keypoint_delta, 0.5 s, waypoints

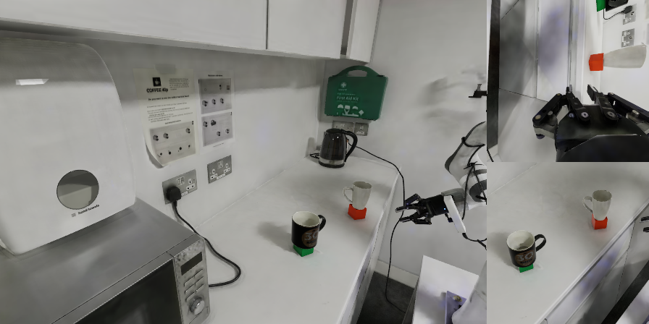R 657 571 853, -84 48 24, -42 -87 27, 41. Camera 585, 0 35 93, 100 1 0

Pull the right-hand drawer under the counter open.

R491560499495488520506493519
